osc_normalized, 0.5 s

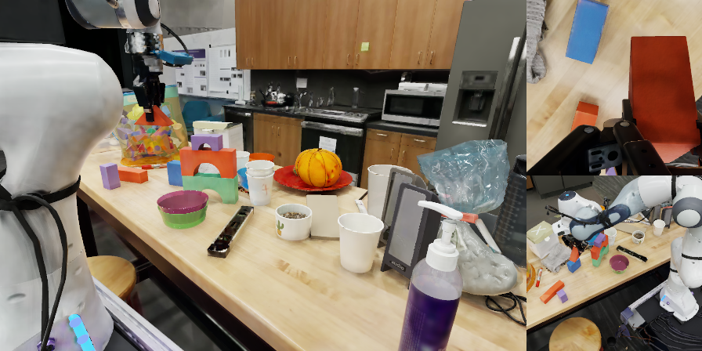R 418 336 229, 0 3 -100, -88 -48 -2, 37. Camera -92 -425 345, 76 56 -32, 59 -81 -1

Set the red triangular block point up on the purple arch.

[0.127, -0.438, 0.076, -0.006, 0.002, -0.045, 0.99]
